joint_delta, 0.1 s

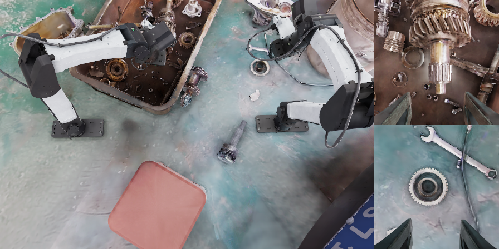R joints 5 67 54 -61 -5 -14, 236 -368 135, 28 10 -96, 34 -94 0, 47. L joints -62 103 82 -53 -22 -51, 242 86 124, 45 -5 -89, -13 -99 -2, 54. Camera -240 -30 894, 27 0 -96, -2 -100 -1

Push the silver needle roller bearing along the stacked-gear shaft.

R500500501500500500499 L504507493512502505501
